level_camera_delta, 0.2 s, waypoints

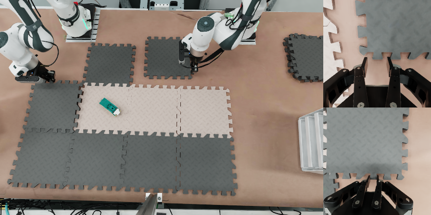R -646 996 511, 4 100 -1, -100 4 5, 26. L 168 984 577, -1 100 1, 1 -1 100, 42. Camera 1041, -1 95 32, 100 1 0

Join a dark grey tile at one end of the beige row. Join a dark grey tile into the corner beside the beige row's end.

R498505502501498500475 L500500500500500500499
